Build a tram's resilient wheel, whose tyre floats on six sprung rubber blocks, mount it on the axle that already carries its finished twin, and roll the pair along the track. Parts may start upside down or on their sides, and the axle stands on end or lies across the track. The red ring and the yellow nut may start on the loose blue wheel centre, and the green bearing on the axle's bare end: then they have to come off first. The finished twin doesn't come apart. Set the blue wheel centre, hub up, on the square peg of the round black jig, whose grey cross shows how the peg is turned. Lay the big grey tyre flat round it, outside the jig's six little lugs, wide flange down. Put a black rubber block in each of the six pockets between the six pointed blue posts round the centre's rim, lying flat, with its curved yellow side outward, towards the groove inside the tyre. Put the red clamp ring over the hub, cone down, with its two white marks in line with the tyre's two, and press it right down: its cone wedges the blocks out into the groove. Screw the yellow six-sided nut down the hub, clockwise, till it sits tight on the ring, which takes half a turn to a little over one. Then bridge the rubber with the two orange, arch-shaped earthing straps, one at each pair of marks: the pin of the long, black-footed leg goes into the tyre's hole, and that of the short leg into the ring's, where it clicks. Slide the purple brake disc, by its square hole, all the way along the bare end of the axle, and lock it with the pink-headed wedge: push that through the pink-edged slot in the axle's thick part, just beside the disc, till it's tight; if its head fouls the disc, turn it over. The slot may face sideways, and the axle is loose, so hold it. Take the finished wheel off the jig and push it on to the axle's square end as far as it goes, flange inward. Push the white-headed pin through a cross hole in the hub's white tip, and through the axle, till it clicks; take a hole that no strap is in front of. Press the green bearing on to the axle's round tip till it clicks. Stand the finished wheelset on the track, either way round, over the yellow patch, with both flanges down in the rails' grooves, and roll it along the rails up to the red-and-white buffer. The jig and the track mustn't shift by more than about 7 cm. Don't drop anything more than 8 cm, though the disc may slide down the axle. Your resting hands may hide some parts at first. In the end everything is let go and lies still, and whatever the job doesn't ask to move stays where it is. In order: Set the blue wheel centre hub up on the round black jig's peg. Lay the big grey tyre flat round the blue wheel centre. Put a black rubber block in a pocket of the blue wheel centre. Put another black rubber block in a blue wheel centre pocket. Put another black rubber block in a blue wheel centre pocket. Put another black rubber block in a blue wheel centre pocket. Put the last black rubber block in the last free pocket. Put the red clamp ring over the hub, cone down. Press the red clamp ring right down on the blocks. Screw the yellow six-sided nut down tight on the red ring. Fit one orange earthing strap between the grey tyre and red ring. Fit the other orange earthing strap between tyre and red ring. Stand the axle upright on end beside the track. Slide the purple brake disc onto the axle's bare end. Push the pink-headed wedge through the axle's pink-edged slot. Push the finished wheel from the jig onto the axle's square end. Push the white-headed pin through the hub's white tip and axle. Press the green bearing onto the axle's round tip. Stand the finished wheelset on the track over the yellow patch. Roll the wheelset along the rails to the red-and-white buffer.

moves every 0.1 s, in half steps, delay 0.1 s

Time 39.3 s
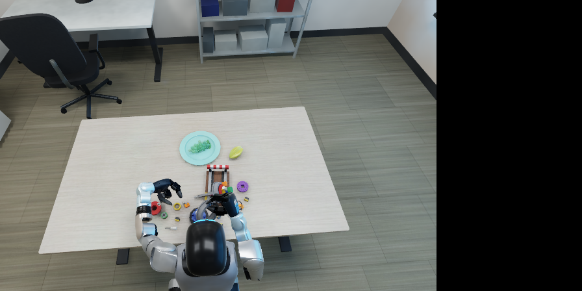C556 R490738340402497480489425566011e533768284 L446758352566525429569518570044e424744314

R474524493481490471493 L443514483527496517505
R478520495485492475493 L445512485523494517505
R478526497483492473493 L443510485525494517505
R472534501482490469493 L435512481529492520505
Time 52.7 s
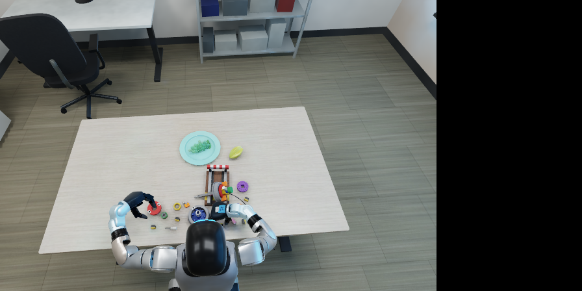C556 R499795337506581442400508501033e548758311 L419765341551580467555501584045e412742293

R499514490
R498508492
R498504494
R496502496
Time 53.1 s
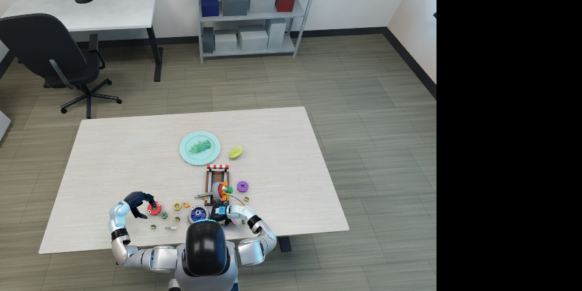C556 R499797336506581442400508501033e548758310 L419765341551580467555501584045e412742293

R496502496
R498502496498498500474
R496502496498498500474
R496502496498498500482
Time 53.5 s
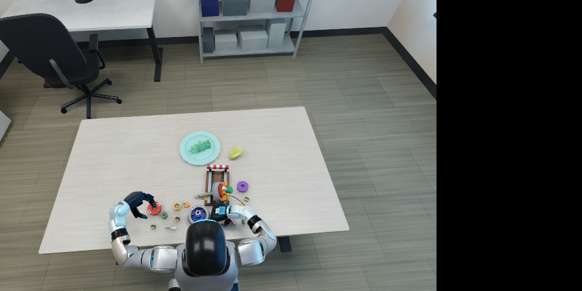C556 R499797336506581442400508501026e548758310 L419765341551580467555501584045e412742293

R496502496500498500491
R496502496500498500492
R496502496500498500492
R496500496
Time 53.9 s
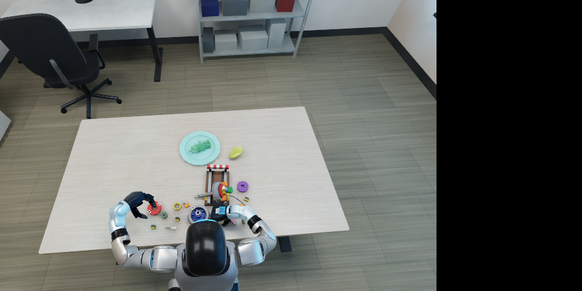C556 R499797336506581442400508501021e548758310 L419765341551580467555501584045e412742293

R496502496
R496500496
R498500496
R498500496
R498502496
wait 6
R498482498
R498464498
R496442500
R498434506500504504490
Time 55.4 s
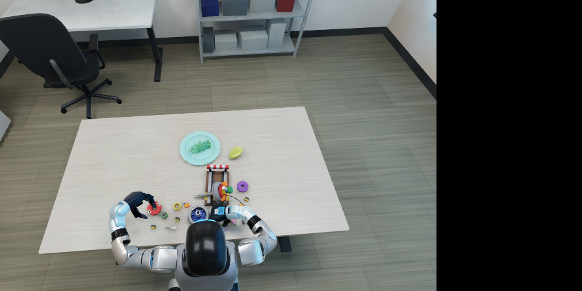C556 R499794335508581442400510499021e548758310 L419765341551580467555501584045e412742293

R498426506500506504490
R496420508500508504490
R491412510502508504490
R489408511502508504490
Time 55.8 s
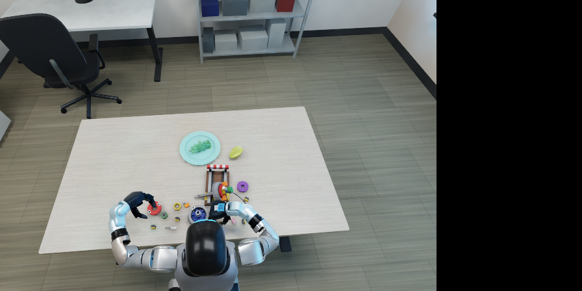C556 R498783335507581441400509501021e550756311 L419765341551580467555501584045e412742293

R485398515500510504490
R481392519500512502490
R469386526498514502490
R458386530498516504490
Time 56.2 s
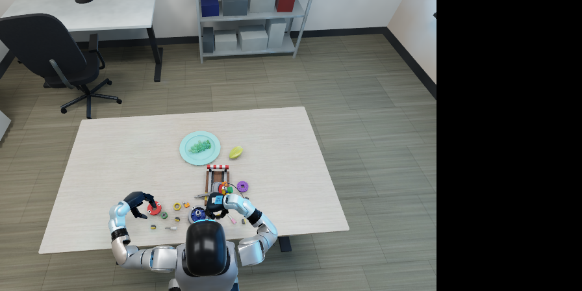C556 R495765339504582442401509506021e548753317 L419765341551580467555501584045e412742293

R448414537496518504490
R446446541496520502490
R448468545496520498490
R453506548498522496490
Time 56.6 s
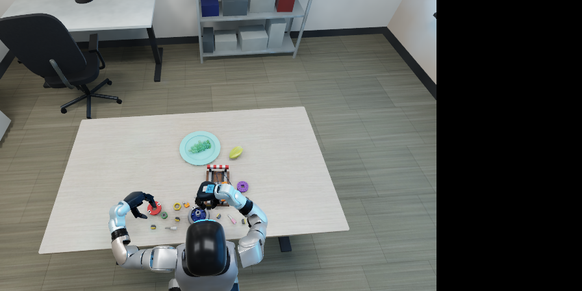C556 R485751344497581441401507513021e539748327 L419765341551580467555501584045e412742293

R456536544500520498490
R458554544502520500490
R466562536504516500490
R476572529504514498490
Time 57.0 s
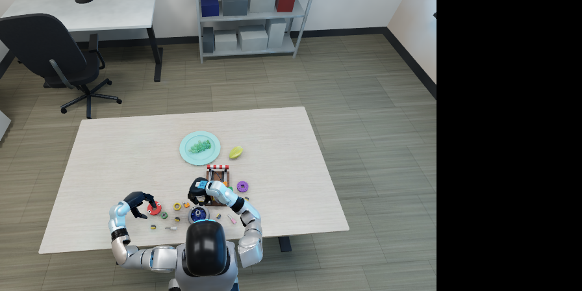C556 R477757351492580441403508524021e532748329 L419765341551580467555501584046e412742293

R483574523504512498490
R489570517504508500490
R493560514504506500490
R497550512504506500490
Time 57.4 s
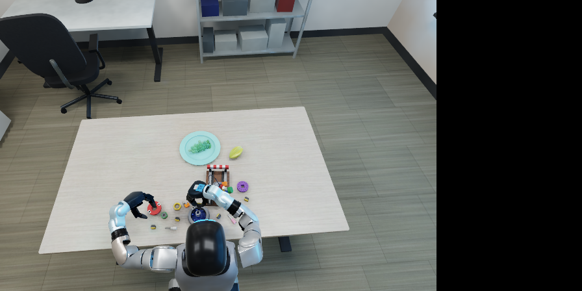C556 R474771353489580441405509530021e530752327 L419765341551580467555501584046e412742293

R495536512504504500490
R497528510
R498522508
R498518506
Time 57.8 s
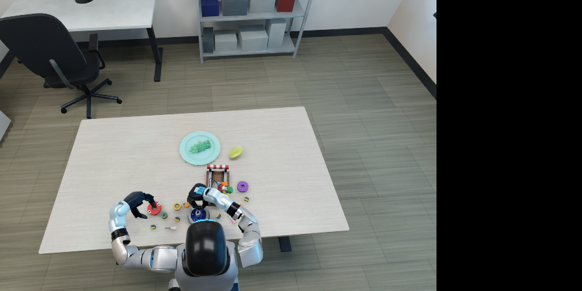C556 R474779354488580442406509532021e530753325 L419765341551580467555501584046e412742293

R498514506
R498512506
R498512506504502502490
R498512506
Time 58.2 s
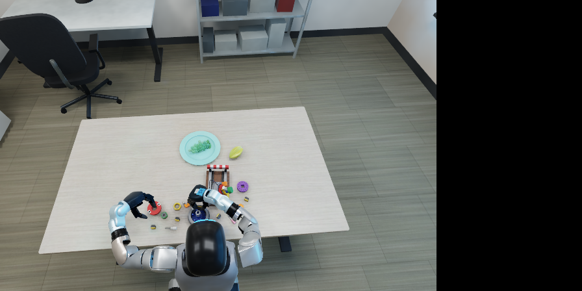C556 R474782354488580442406509532021e530754324 L419765341551580467555501584046e412742293

R498510508
R498502508
R498498506
R498494506
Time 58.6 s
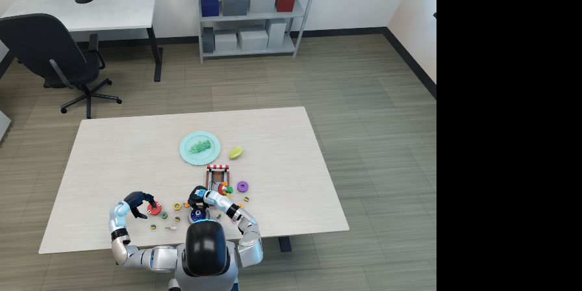C556 R474785354488581442406509532021e529755324 L419765341551580467555501584046e412742293

R498494506
R498494506
R498494506
R498494506
R498494506
R498494506
R498494506
R498494506
R500494506
R500494504
R500496502
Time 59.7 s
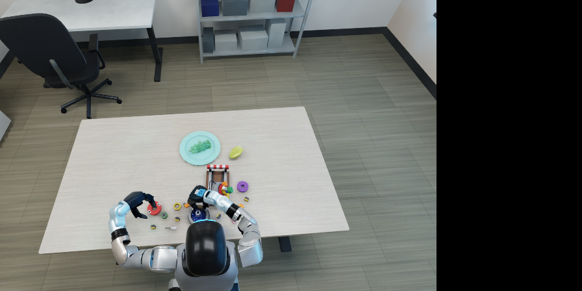C556 R474784354488581443406508532021e529754324 L419765341551580467555501584046e412742293

R500496502
R500496502
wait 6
R500504502499500490490
R500508502497500480490
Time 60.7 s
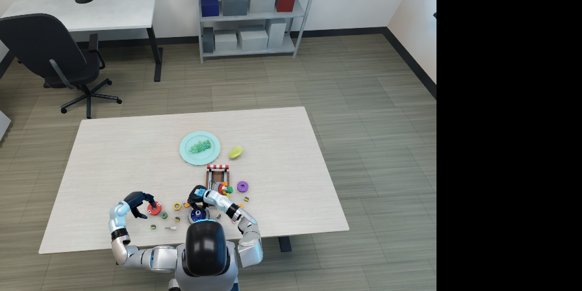C556 R473784355488581443406508532021e529754324 L419765341551580467555501584046e412742293

R498514500495500474490
R500520496493500472490
R502516496495500482490
R504512498497500490490
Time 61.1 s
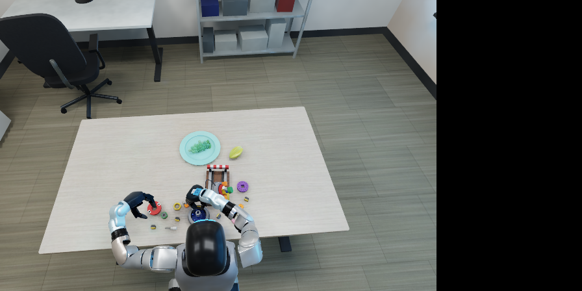C556 R472785355498581442407521532021e525753326 L419765341551580467555501584046e412742293

R504514498
R504518498
R500518496
R500514498
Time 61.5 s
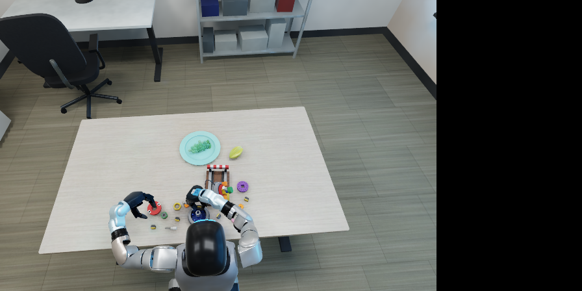C556 R473786355500581441408523532021e524752326 L419765341551580467555501584046e412742293

R502510498
R498508498
R494506500
R496506500
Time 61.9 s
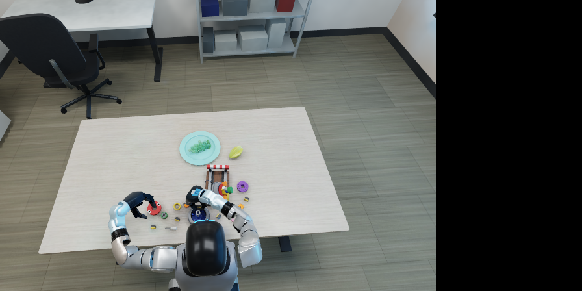C556 R472787355500581441408524532021e524752326 L419765341551580467555501584046e412742293

R496504500
R500506498503500514490
R504510498507500526490
R502506498505498524490
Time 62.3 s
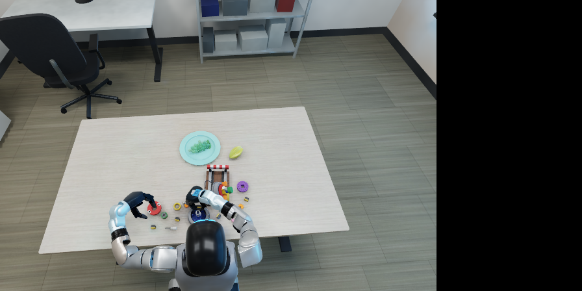C556 R472788355497581442407520532021e524753326 L419765341551580467555501584046e412742293

R500504498501500512490
R500504498
R500504498
R500504498
